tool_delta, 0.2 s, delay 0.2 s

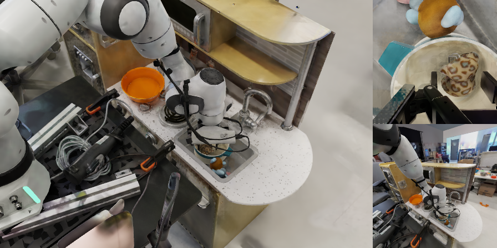R 72 1098 801, 0 100 0, -100 0 -4, 58. Camera 1136, 0 77 64, 100 0 0

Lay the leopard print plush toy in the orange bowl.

R496493518500501502460
